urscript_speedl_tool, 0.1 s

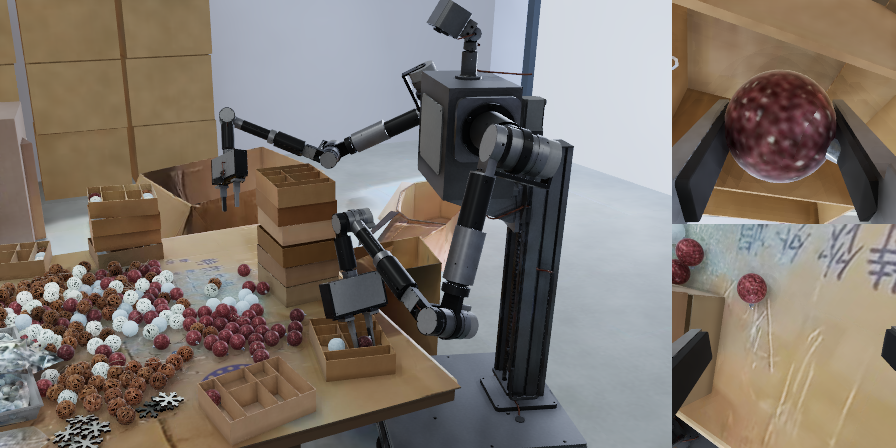R -331 696 2080, 6 87 -48, -62 41 67, 70. L 67 837 1465, 20 92 -34, 85 1 53, 36. Camera 881, 0 34 94, 100 0 0

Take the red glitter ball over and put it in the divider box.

speedl(in_tool([0.000, 0.000, 0.000, 0.00, 0.00, 0.00]), a=5) # right
rq_move(38) # right
speedl(in_tool([-0.006, -0.003, -0.006, 0.02, 0.02, 0.00]), a=5) # left
rq_move(96) # left
